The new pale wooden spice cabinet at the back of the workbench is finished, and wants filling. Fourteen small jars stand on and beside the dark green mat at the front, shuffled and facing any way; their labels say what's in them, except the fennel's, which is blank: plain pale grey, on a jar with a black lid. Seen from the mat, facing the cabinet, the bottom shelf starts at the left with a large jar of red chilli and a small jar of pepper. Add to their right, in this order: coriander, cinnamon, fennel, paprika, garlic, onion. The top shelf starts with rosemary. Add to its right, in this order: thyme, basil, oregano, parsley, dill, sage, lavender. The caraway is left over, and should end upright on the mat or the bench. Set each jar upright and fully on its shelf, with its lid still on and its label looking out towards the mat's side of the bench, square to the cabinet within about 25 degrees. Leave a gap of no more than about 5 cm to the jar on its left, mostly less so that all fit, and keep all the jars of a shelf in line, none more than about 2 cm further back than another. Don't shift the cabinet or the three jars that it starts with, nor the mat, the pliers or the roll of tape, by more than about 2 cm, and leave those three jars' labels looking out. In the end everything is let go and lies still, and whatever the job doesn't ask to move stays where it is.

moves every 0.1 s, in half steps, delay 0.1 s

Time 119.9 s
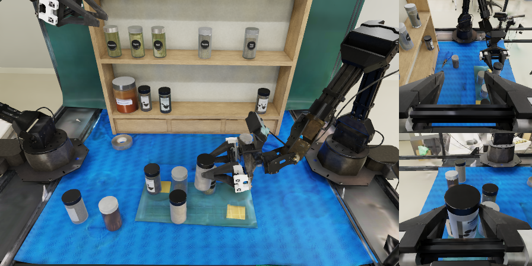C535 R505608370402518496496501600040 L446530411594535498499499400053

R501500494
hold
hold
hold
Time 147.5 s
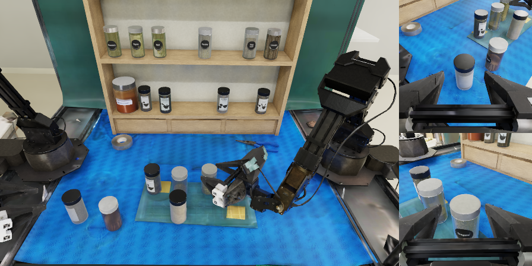C535 R510626386424513564564500576061 L411613353571534562566499425053

R496528511
R494528511
R495522509
R497516509
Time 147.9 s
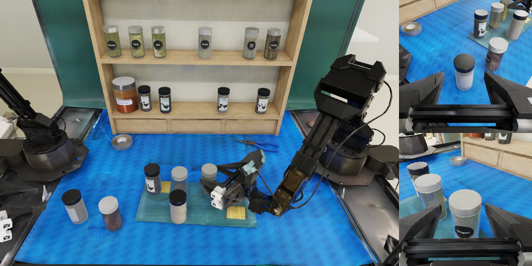C535 R509629387424513564564500576061 L411613353571534562566499425053

R499514508
R499514508
R499508506
R501506504
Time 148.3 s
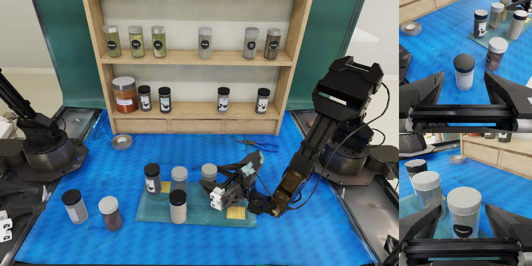C535 R509630387424513564565499576061 L411613353571534562566499425053

hold
hold
hold
hold
R500500500498500500470
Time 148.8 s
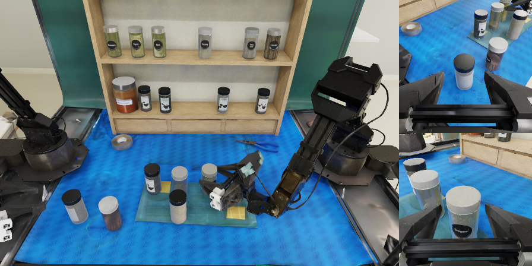C535 R509631388425513564565498576061 L411613353571534562566499425053

R500500502500500500470
R500500500500500500482
R500498502500500500491
R500500500500500500491
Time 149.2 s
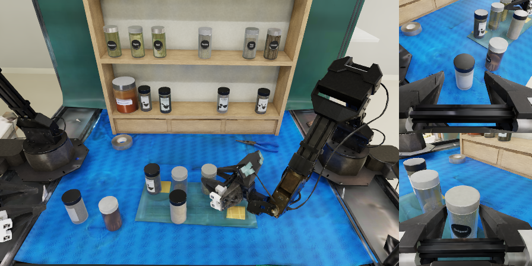C535 R509631388424513564565499576041 L411613353571534562566499425053

R500498500500500500491
R500474502
R500448502
R493412517500506500490
R488392537500512500490
R491422532500510502490
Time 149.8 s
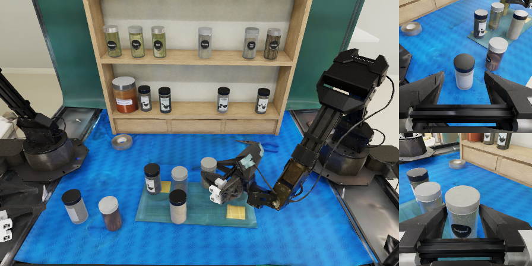C535 R508620390426514566566496575041 L411613353571534562566499425053

R495458517499506504490
R498482500
R499486496
R499486496
